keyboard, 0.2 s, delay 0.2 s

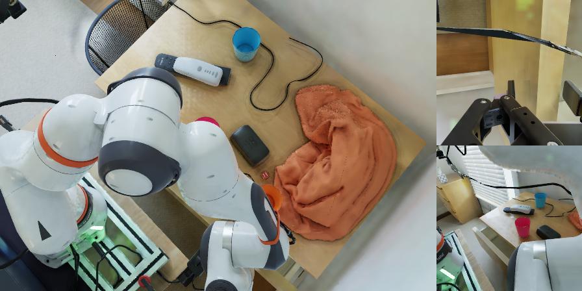R 76 1335 29, 20 95 25, 64 -32 70, 59. Camera 1281, 0 97 24, 100 0 0

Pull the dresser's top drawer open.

> a17 r1 s19 k2 j2 x1
